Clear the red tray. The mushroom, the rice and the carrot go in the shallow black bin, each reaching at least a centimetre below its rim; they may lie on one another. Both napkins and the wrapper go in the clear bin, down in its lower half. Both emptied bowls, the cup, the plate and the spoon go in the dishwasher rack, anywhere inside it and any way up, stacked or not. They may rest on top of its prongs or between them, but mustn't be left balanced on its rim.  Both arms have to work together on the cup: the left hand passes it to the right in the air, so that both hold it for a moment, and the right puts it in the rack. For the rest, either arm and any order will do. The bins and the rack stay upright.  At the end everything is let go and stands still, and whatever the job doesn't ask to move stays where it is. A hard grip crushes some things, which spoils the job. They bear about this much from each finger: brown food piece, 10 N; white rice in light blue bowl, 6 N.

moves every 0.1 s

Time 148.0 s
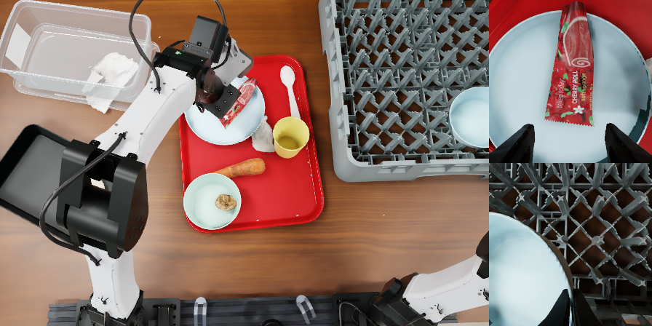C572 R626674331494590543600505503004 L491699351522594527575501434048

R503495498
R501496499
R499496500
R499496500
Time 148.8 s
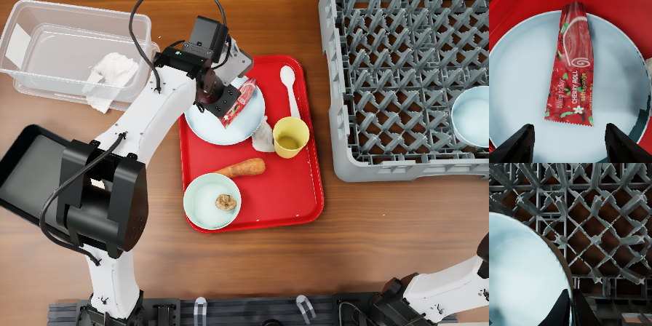C572 R627673330494590544600506501004 L491699351523594527575501434055

R522499505498506504497 L515522514500505500525
R531502509497508505497 L522531521500507500512
R529517507495509507497 L520538520500505499500
R523523506495509507497 L516535517501503499500
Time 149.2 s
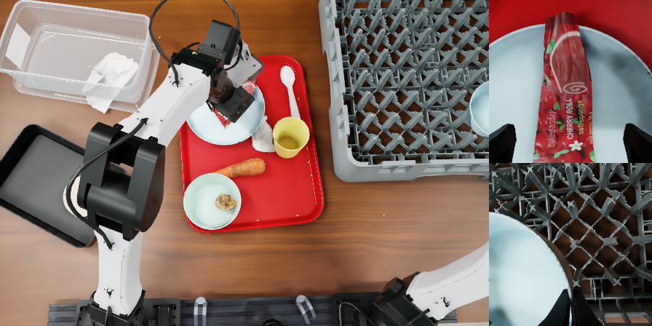C572 R636674333493590542599511493004 L496709355523594524571500430073

R518523504495508507497 L511530514
R512517503496506505497 L509520512
R507517502497504504497 L506514509
R503518500498503503497 L503509507
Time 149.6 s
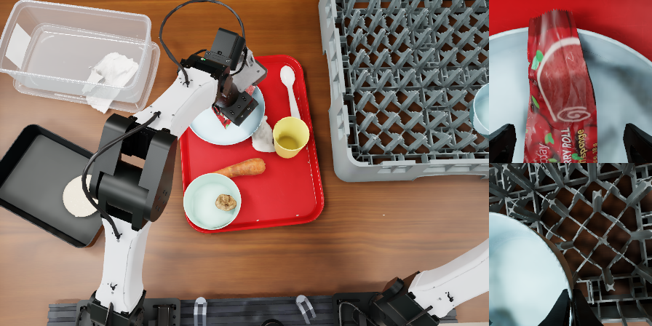C572 R639679334491591540598515486004 L498717356524594524571500429073

R502520500498503503497 L502509505
R501522499498503503497 L500512502
R497526496496502504497 L499514499
R497526496496502504497 L498517496
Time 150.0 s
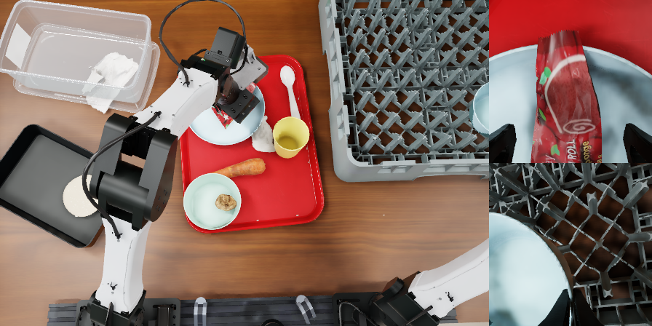C572 R640681335492591541598515484004 L499716358525593527571501429073

R497525496496501504497 L498518495
R497525496496501504497 L497518495
R497525496496501504497 L497517496
R497523496497501503497 L498515496
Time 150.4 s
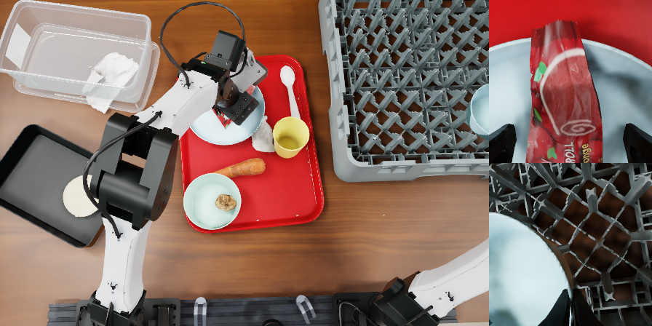C572 R640683335492591540597516483004 L499718358525593526571501429073

R497519496497501503497 L498514497
R497517496497500503497 L498513497
R497514496497500503497 L498513496
R497514496497500503497 L498513497
R497514496497500503497 L498513497
R497514496497500503497 L498513497
R497514496497500503497 L498513497
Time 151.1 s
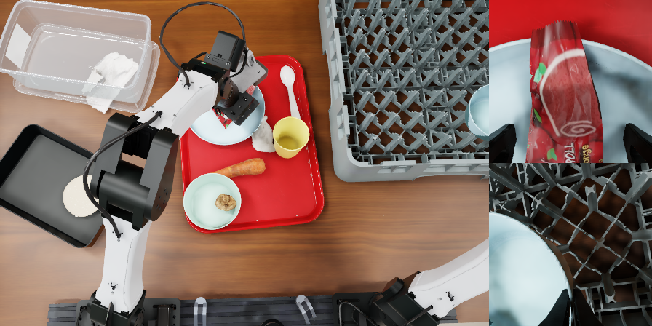C572 R640685335492591540597517482004 L499718358525593527571501429073

R497513496497500502497 L498513497
R498510497 L497513496
R500505499 L497513496
R500502500 L496512495
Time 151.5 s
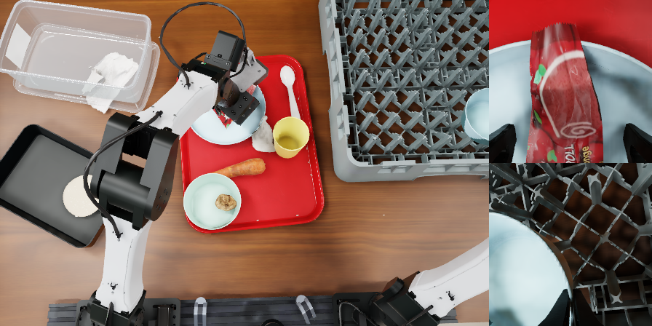C572 R640687334490592538597518482004 L499718358526593527570501429073

L496512495
R501502500 L496512495
R501502500 L496512495
L496512495
L496513495
L496512495
R500501500500500500525 L496512495498500502460
R501501500500500500525 L496512495498500502460
R500501500500500500517 L494512495498499503460
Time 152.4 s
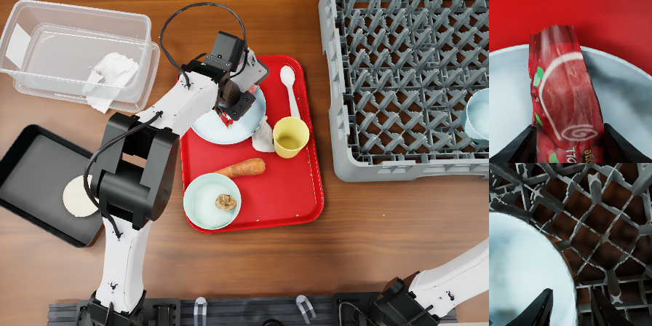C572 R640688334490592538597518482028 L500718358528592527570500428042

L493512495497499503460
L493512494497499503460
L493512495497499503460
L493512495497499504490
L492512495497499504490
L492512495497499504490
L493512495497499504490
L493512495497499503490
L493512495497499503490
L493512495497499503490
L493512495497499504490
R500484499503500497500 L494500498500499503490
R500468499506500494500 L495488500502499502490
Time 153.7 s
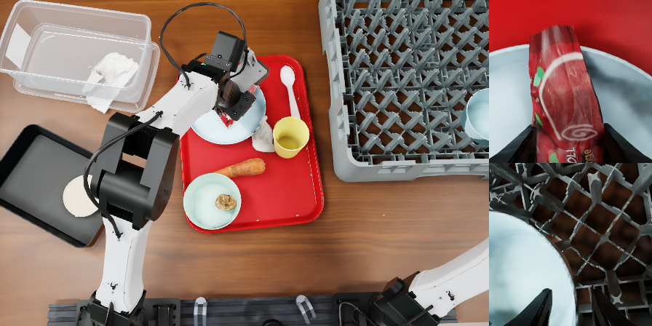C572 R640688334490592538597518482028 L500718358528592527570500428042

R499452498509500491500 L496469503506499500490
R498437497511500488500 L498450507510499498490
R490438495511498488500 L499436509513499497490
R482449494510497490500 L500422513517499495490
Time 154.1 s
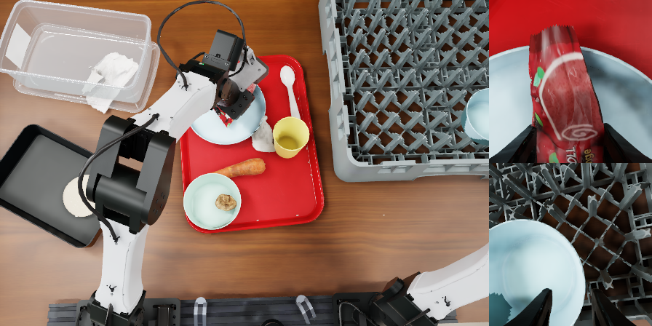C572 R639675333497589545598512483028 L500713358528591530570502429042

R478463493507496493500 L501421512517499495490
R472475494505495496500 L500424510516498495490
R466482495504493497500 L499427508514497495490
R463484497504491497500 L499431506513496496490
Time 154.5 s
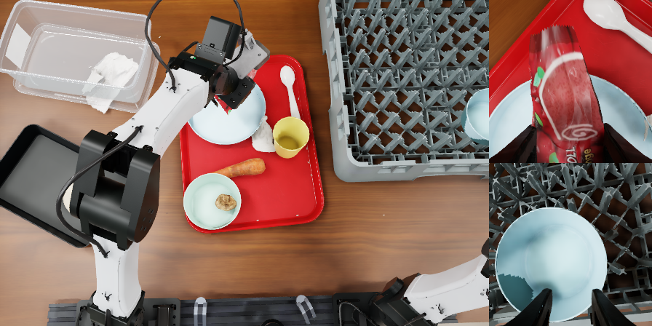C572 R632671329498588547598510486028 L500699360532586539571506429042

R460485497504490497500 L497426506512491495490
R458486495503490497500 L496421507511486494490
R468487497503492497500 L497429509511488495490
R477486499504493497500 L497434511511489495490
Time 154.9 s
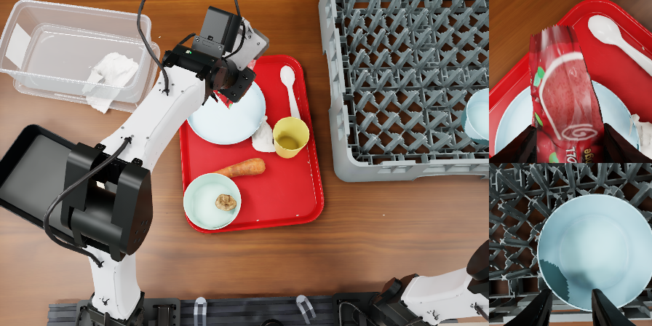C572 R621671328494588547599511492028 L500689360530585543576506435042

R472490497503492498500 L487443512510485494490
R460493495502490498500 L478447513508480493490
R464490497503490498500 L478448513509482494490
R464490497504490497500 L471450514509479494490
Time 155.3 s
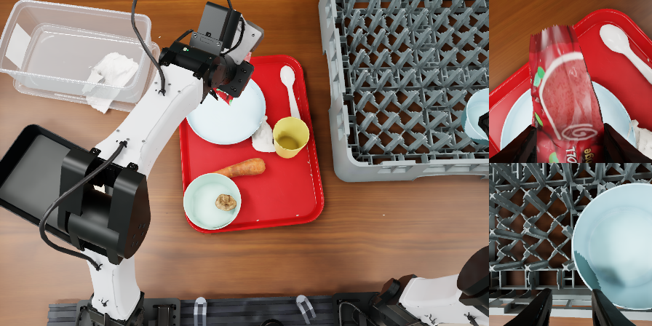C572 R612673326490588546599512499028 L498686361527585546583504445042

R462493495503490498500 L462452517509476493490
R466494495502491498500 L465455515508479494490
R465493495502492498500 L462458515508478493490
R461495494502491499500 L460462515508476493490
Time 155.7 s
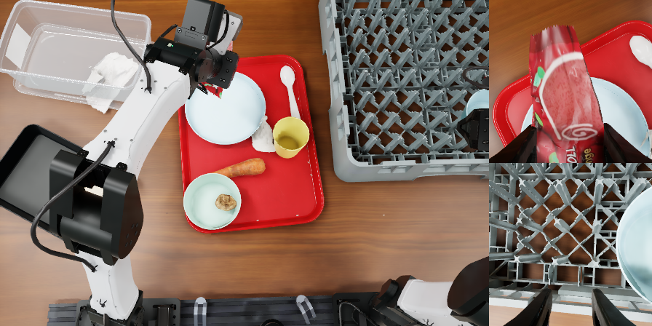C572 R601674324485589544599513507028 L489684364521584551592501461042

R467494495502493499500 L465463512508480494490
R467494495502493498500 L461465512508478494490
R463496494502493499500 L458467512509477494490
R468496494502494499500 L463467510509480495490
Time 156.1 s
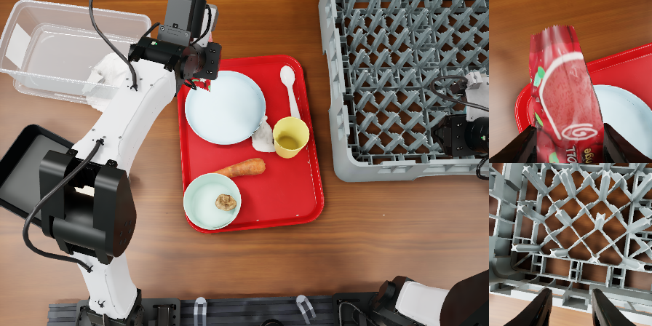C572 R591676323481589542598514514028 L481684367516583554597497476042

R468496493502494498500 L459467510508478495490
R465498493501493498500 L458467511509477494490
R470497493501494498500 L463466510509480495490
R470497493501495498500 L459468510509478495490
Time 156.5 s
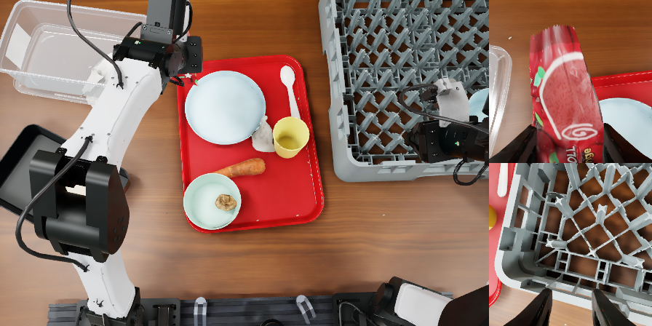C572 R579678320476589539596516522028 L470684370508582557600493497042

R467499493501495498500 L457468511509477494490
R471498493501495498500 L463469509509480495490
R471498493501495498500 L459471509509478495490
R468499492501495498500 L458472510509477495490
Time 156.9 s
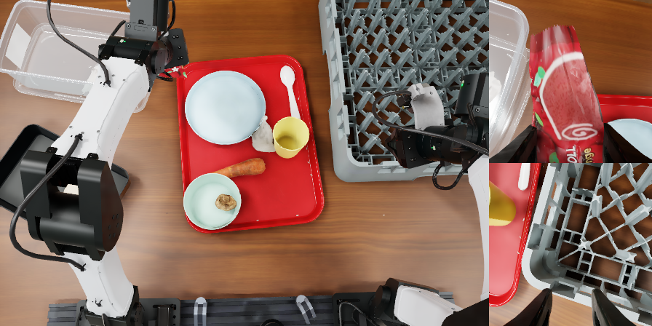C572 R569680318473590535594517529028 L461684373501580560598488514042

R472498493502495498500 L463473508508480496490
R471498493502496499500 L459474510509478495490
R467499493501495498500 L457476512509477495490
R472499493501496498500 L462477510508480496490
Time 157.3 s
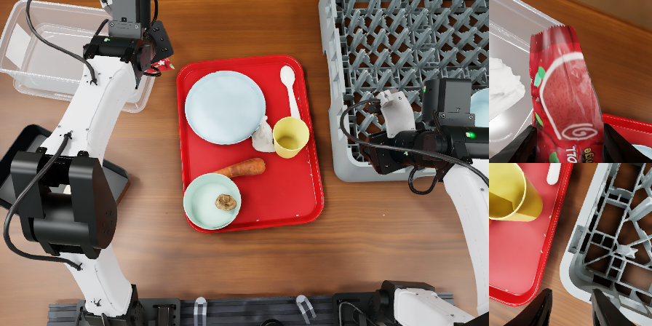C572 R558682316470590532592518536028 L452683375494578562593483531042

R472499492501496499500 L458480511508478496490
R469499492502495498500 L457481514509477495490
R473498493502496499500 L462481513508480496490
R471499493501496499500 L459479514509478496490
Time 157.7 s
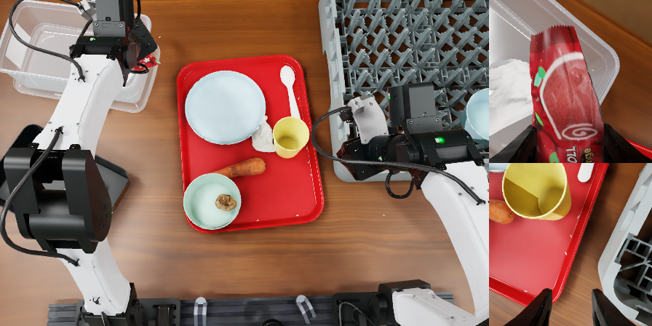C572 R549684314468590529589518541028 L443685376487578561587479545042

R468500492501495498500 L457476517511477496490
R473499493501496498500 L462474515511480497490
R473502493501496498500 L458476515511478496490
R469504494500496498500 L455476515512477496490
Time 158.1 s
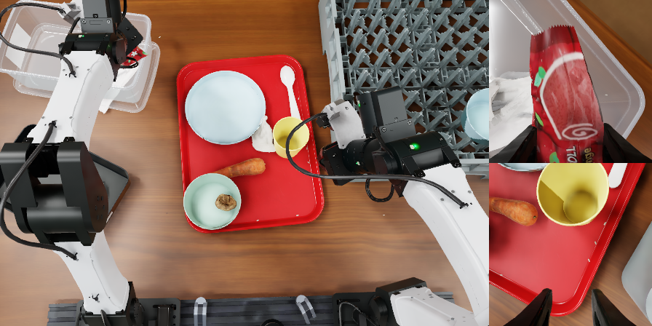C572 R537684312466590527586518548028 L433685379479576561575472560042

R473504493500496498500 L461475514511480497490
R472505493499496498500 L457477513511478497490
R469504494500495498500 L455476515512477497490
R473504495500496499500 L461476513511480497490
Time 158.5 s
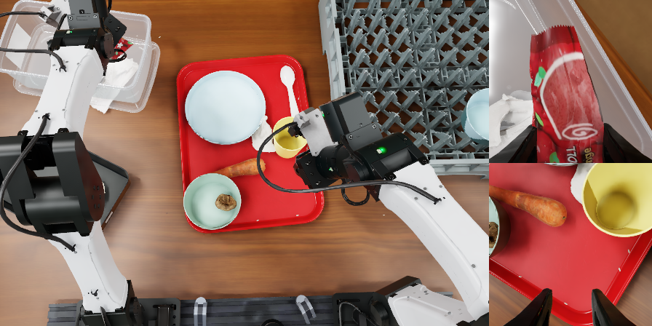C572 R527688308465591521582520553028 L424686383472574561562466571042

R471502496501496499500 L457476512511479497490
R467500496502495499500 L455475513513477497490
R471499496502496499500 L461475511512480498490
R471496499502496499500 L459477510511479498490
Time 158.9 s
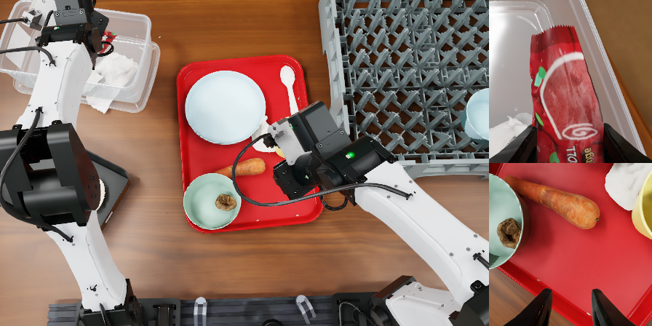C572 R518692305464592516579521558028 L414687385465573559548459578042

R470493502504496500500 L460476510511480498490
R468492503504496501500 L460475510511480498490
R477489505504497501500 L467476505509484500490
R479488506505498501500 L470477504509486500490
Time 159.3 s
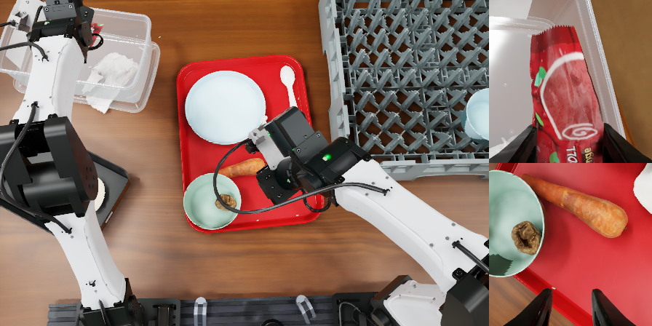C572 R511694303464593513577521561028 L407687388459571558535454582042

R479487506505498501500 L473476504509487501490
R479488505505497501500 L472476505509487501490
R481488506505498501500 L473476505508488501490
R482488506505498501500 L475475504508489501490
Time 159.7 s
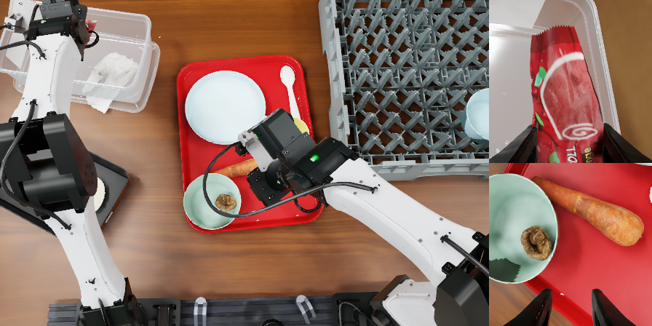C572 R507695302465593511575521563028 L404688389456570557529451582042

R483487506505498502500 L476475503507490501490
R483487506505498502500 L477476502507490501490
R483487506505498502500 L476477502507490502490
R484487506505498501500 L478477501506491502490
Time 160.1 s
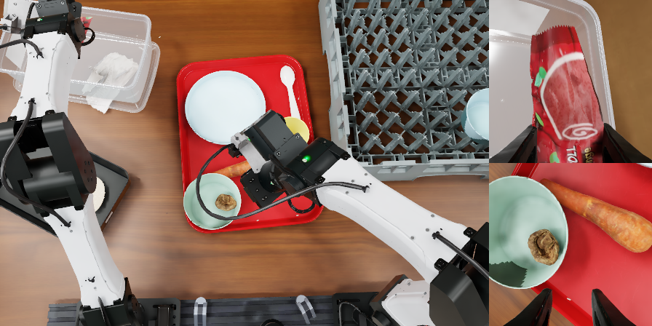C572 R504695302464593510574521564028 L401688390454569556524449583042

R487486507505499501500 L480477501506492502490
R490486508506499502500 L483476500506494502490
R492486507506499502500 L484475500505494503490
R492486507505499501500 L484476500505495503490
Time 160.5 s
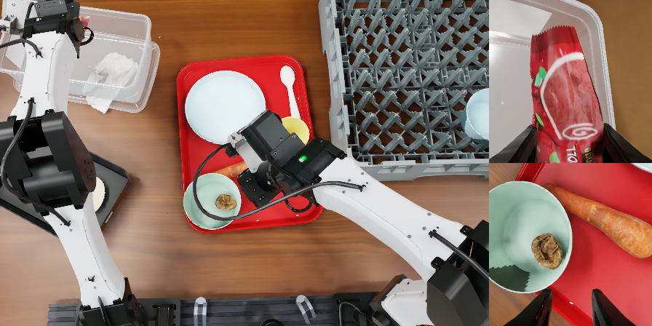C572 R503695302464593511574521564028 L400688390454569556522448583042

R493487506505499501500 L485476500505495503490
R493487506505499501500 L485476500505495503490
R493487506505499501500 L485476500505495503490
R493487506505499501500 L485476500505495503490
R493487506505499501500 L485476500505495503490
R493487506505499501500 L487478500505495502490
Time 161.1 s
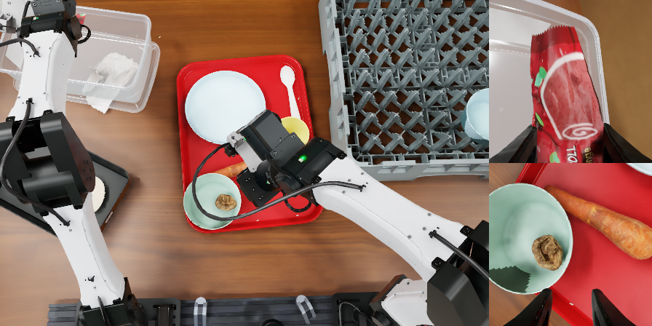C572 R502694303463592512573521565028 L398686390451567556521447582042

R494488505504499501500 L491483500503497502490
R497492503 L496488500
R499495501 L499490500
R500497500 L500492499
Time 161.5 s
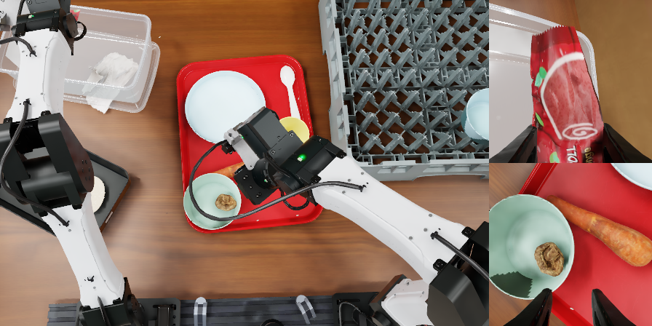C572 R501692304463592514573520565028 L396684390449566556520446582042

R500497500 L500493499
R499497500 L500494499
R499497500 L500493499
R500497500 L500493499
R499497500 L500493499
R499497500 L500493499
R499497500 L500493499
R499497500 L500493499
R499497500 L500493499
R500497500 L500494499
R500498499 L500493500
L500493500
L500493500
L500493500
L500493500
R498509499500504500500 L500508500499500499490
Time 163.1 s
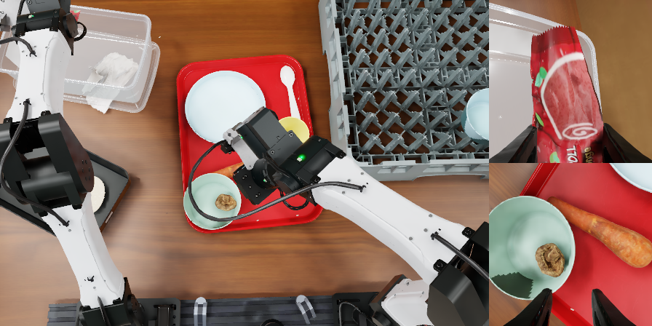C572 R501692304463592514573519566028 L396684390449566555520446582042

R495520500500507500500 L500523500496500498490
R495526499499508500500 L500532500494500498490
R500539496496508497500 L500546501491500497490
R501543496495506496500 L500553500490500496490
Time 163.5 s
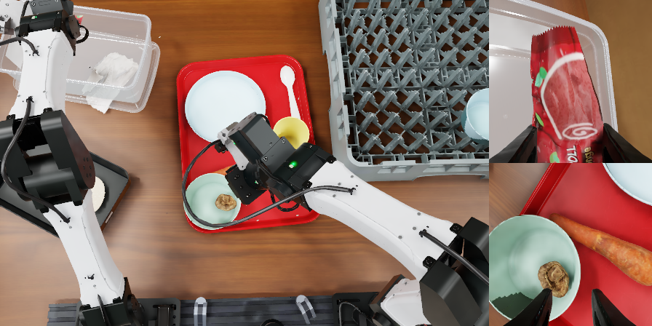C572 R497696306460590519576520562028 L396690390450569552519450585042

R501541496496505496500 L501551500491500496490
R504533495496503496500 L501537500494500497490
R504529495496503497500 L501529501495500497490
R503527496497502497500 L501525502496500497490
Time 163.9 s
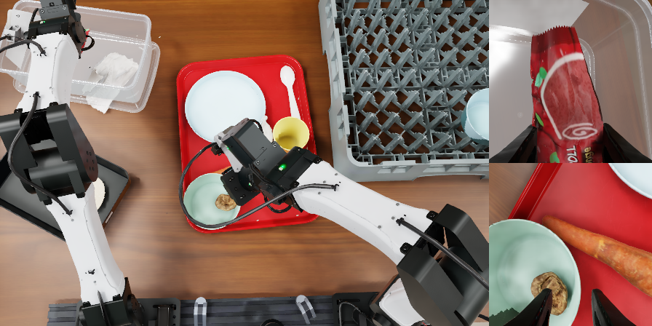C572 R495702306461590520577520561028 L396699390451573547518456588042

R504528495497502497500 L501527502496501497490
R505527494496501496500 L502529500495501497490
R506525494496501496500 L502528499495501497490
R505523495497501497500 L503525500496501497490
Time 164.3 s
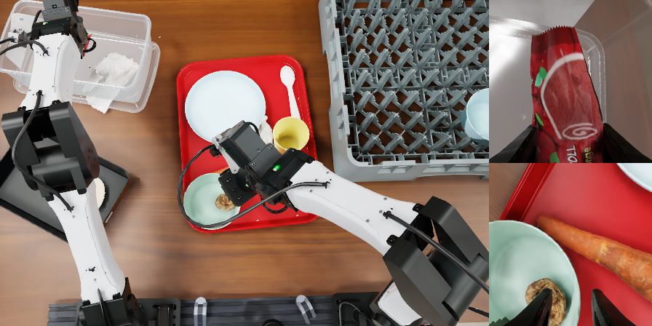C572 R494705307462590519577520560028 L395704390451575544517458589042

R504521496497501498500 L503523501497501497490
R505521495497501497500 L503522501497501497490
R506523494497501497500 L503523500496501497490
R506520494497501497500 L503521499497501497490
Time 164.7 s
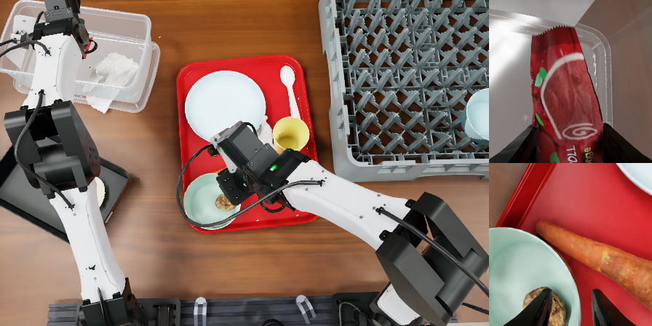C572 R493707307462590520577520560028 L395706390452576543517460590042

R507518493497501497500 L503519500498501497490
R508518492497501497500 L503517500498501497490
R508517493497501497500 L503516500498501497490
R508517493497501497500 L503516500498501497490
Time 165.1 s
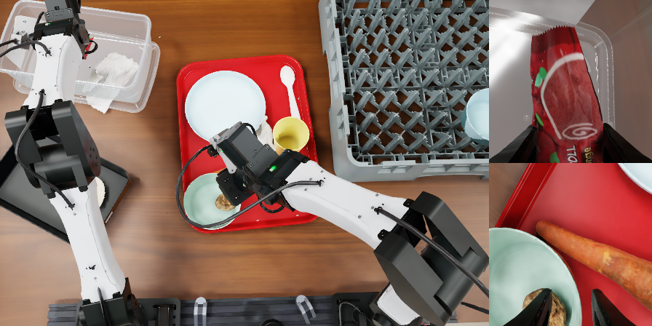C572 R493707307462590520577520560028 L395707390452576543517460590042

R508516493497501497500 L503516500498501497490
R508516493497501497500 L503516500498501497490
R508517493497501497500 L503516499498501497490
R508516493497501497500 L503516499498501497490
R508516493496501497500 L503517499498501497490
R508517493496501497500 L503516499498501497490
R508516493497501497500 L503517499498501497490
R508516493497501497500 L504516499498501497490
R508516493497501497500 L504516499498501497490
R508516493497501497500 L503516499498501497490
R508516493497501497500 L503516499498501497490
R506513494497501498500 L503516499498501497490
R504508497 L504517499498501497490
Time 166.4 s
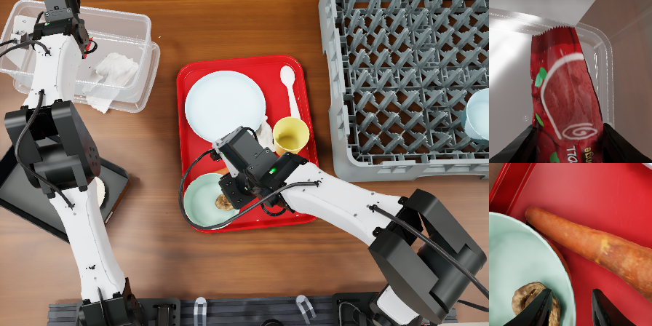C572 R495711306464592518578519559028 L395707390452576543517460590042

R501503499 L504517499498501497490
L503515499498501498490
L503513499
L503513499
L503513499
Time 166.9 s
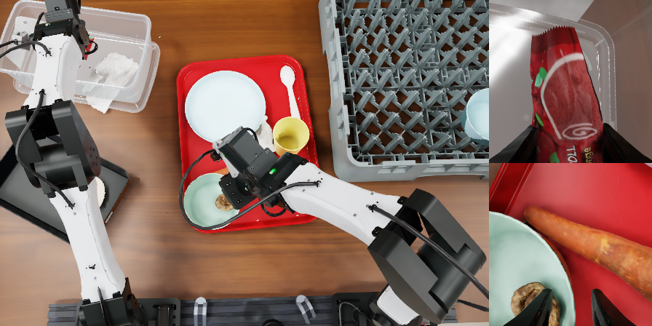C572 R495711306464592518578519559028 L395708390452577543517460590042

L502513499
L503513499
L503513499
L503513499
L503513499
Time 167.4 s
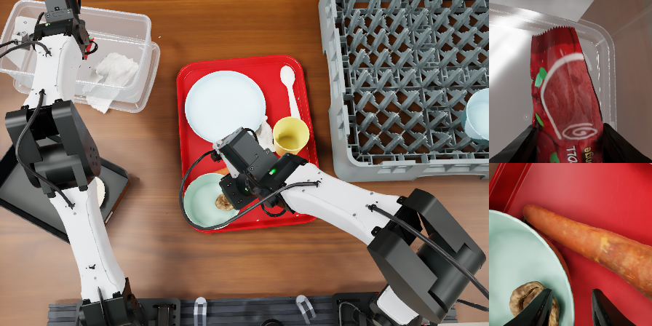C572 R495712306464592518578519559028 L396708390453577543517460590042

R500499500500500500478 L503513499498500498525
R501500500500500500478 L502511499499500498525
R500500500500500500491 L502507500499500499521
L501503500
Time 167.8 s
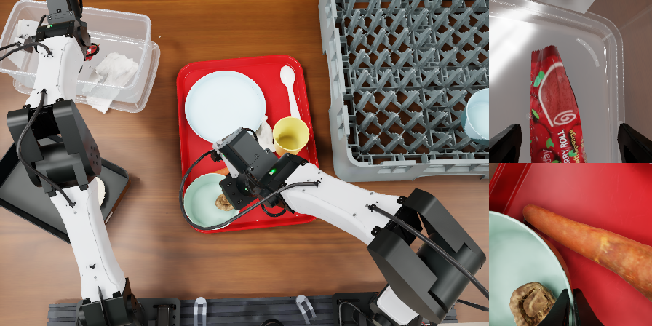C572 R495712306464592518578519559005 L396710390453578542517461591065

L501502500
L501502500
L501502500
L501502500
L501502500
L501502500
L501502500
L501502500
L501502500
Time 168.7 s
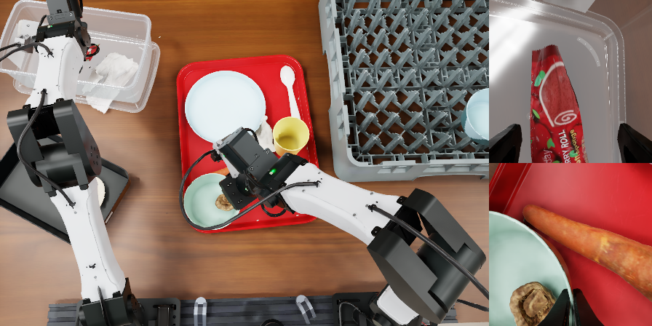C572 R495712306464592518578519559005 L396711390453578542517462591065

hold
hold
hold
hold
R499487502503500502496 L500483502505500501500
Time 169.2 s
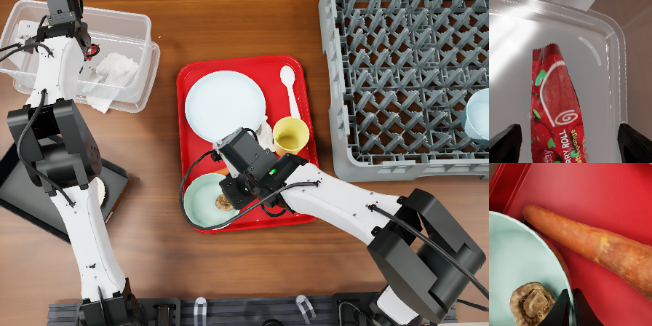C572 R495712306464592518578519559005 L396711390453578542516461591065

R496475504505500505500 L500467504510500502500
R494453506510500510500 L500452504512500502500
R491431508514500515497 L500435502512500502500
R477428510518495516497 L500420504515500503500
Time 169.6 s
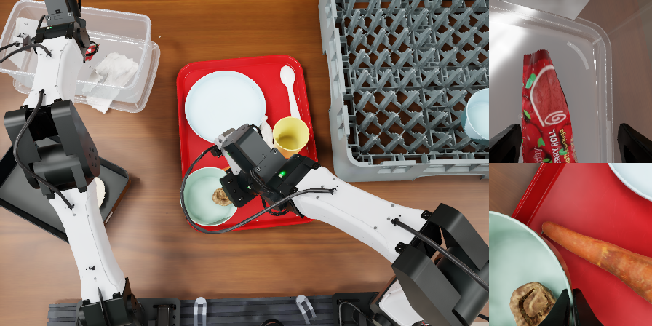C572 R494703307459588523577521560004 L396708391453576545517457589065

R464438510520491513497 L500416503516500504500
R455456509519488509497 L500426499513501503500
R451461512520486506497 L501437495509501503500
R454469514518488504497 L501448494506501502500
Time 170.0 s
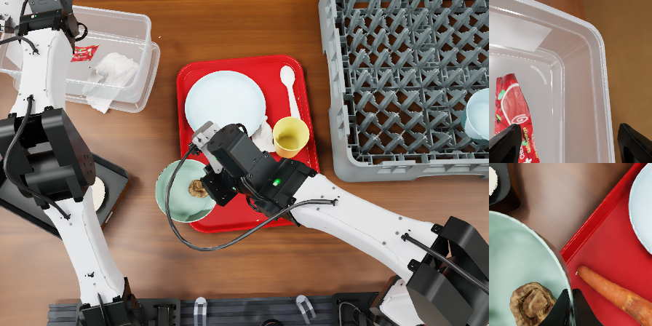C572 R481690308446577533567517572004 L395688392451568554518447583065

R455476513517488502497 L498449485503503503500
R453477512517487502497 L494443480502505505500
R453475512518487502497 L491436476502506506500
R453475511518487502497 L487440468500507508500
